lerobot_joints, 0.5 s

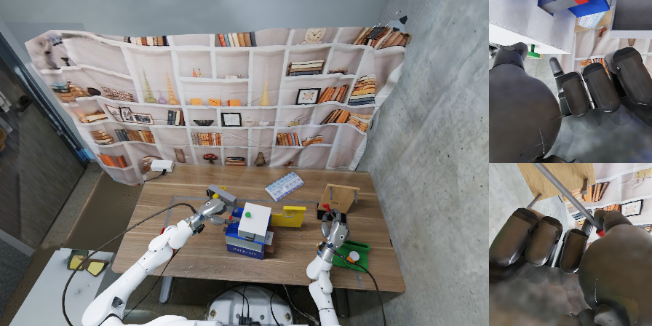R joints -71 -17 -2 -102 -37 -5 -52, 558 -359 265, 99 6 -11, -11 86 -50, 5, tips -47 -149 232, -46 -162 231, -21 -135 138, -1 -137 134, 13 -143 127. L joints 52 71 18 -121 -5 -9 -3, 496 89 303, 3 -71 -70, 98 -10 15, 34, tips -65 144 218, -64 186 218, -33 154 123, -15 157 118, 1 164 112. Camera -62 9 1343, 64 3 -77, 4 -100 -1
{"right_j1.pos": -71.0, "right_j2.pos": -17.1, "right_j3.pos": -2.0, "right_j4.pos": -101.8, "right_j5.pos": -36.9, "right_j6.pos": -4.5, "right_j7.pos": -51.7, "right_grip.pos": 5, "right_thumb_x.pos": -46.6, "right_thumb_y.pos": -149.4, "right_thumb_z.pos": 232.2, "right_index_x.pos": -46.5, "right_index_y.pos": -161.5, "right_index_z.pos": 231.4, "right_middle_x.pos": -20.7, "right_middle_y.pos": -135.0, "right_middle_z.pos": 138.2, "right_ring_x.pos": -0.7, "right_ring_y.pos": -136.7, "right_ring_z.pos": 133.8, "right_little_x.pos": 13.4, "right_little_y.pos": -142.8, "right_little_z.pos": 127.1, "left_j1.pos": 52.0, "left_j2.pos": 71.0, "left_j3.pos": 18.1, "left_j4.pos": -121.3, "left_j5.pos": -5.4, "left_j6.pos": -8.7, "left_j7.pos": -2.6, "left_grip.pos": 35, "left_thumb_x.pos": -64.9, "left_thumb_y.pos": 143.8, "left_thumb_z.pos": 218.5, "left_index_x.pos": -64.4, "left_index_y.pos": 186.5, "left_index_z.pos": 218.2, "left_middle_x.pos": -32.7, "left_middle_y.pos": 154.0, "left_middle_z.pos": 123.4, "left_ring_x.pos": -14.6, "left_ring_y.pos": 157.3, "left_ring_z.pos": 117.6, "left_little_x.pos": 1.1, "left_little_y.pos": 163.8, "left_little_z.pos": 112.4}

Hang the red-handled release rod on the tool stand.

{"right_j1.pos": -63.4, "right_j2.pos": -15.0, "right_j3.pos": 9.1, "right_j4.pos": -84.5, "right_j5.pos": -14.6, "right_j6.pos": 12.3, "right_j7.pos": -38.5, "right_grip.pos": 0, "right_thumb_x.pos": -46.7, "right_thumb_y.pos": -149.2, "right_thumb_z.pos": 232.3, "right_index_x.pos": -46.5, "right_index_y.pos": -161.7, "right_index_z.pos": 231.4, "right_middle_x.pos": -20.7, "right_middle_y.pos": -135.0, "right_middle_z.pos": 138.2, "right_ring_x.pos": -0.7, "right_ring_y.pos": -136.7, "right_ring_z.pos": 133.7, "right_little_x.pos": 13.4, "right_little_y.pos": -142.8, "right_little_z.pos": 127.1, "left_j1.pos": 55.3, "left_j2.pos": 69.3, "left_j3.pos": 14.4, "left_j4.pos": -117.6, "left_j5.pos": -4.2, "left_j6.pos": -12.3, "left_j7.pos": -6.5, "left_grip.pos": 37, "left_thumb_x.pos": -64.8, "left_thumb_y.pos": 144.0, "left_thumb_z.pos": 218.4, "left_index_x.pos": -64.4, "left_index_y.pos": 186.4, "left_index_z.pos": 218.2, "left_middle_x.pos": -32.7, "left_middle_y.pos": 154.0, "left_middle_z.pos": 123.4, "left_ring_x.pos": -14.6, "left_ring_y.pos": 157.3, "left_ring_z.pos": 117.6, "left_little_x.pos": 1.1, "left_little_y.pos": 163.8, "left_little_z.pos": 112.4}
